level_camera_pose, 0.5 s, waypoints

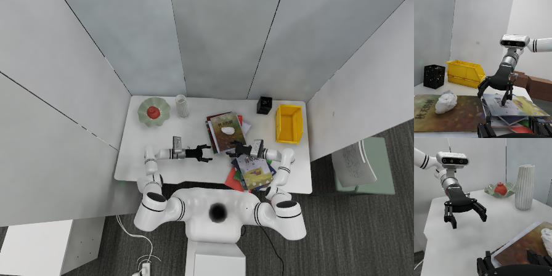R 139 1192 319, -84 48 27, 34 6 94, 62. L 17 1178 286, 97 22 7, 11 -16 -98, 62. Camera 1310, 0 95 30, 100 0 0
R535798330416548527534506594062 L504794322597522507511484402062

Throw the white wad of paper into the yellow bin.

R535795345456583533536482592062
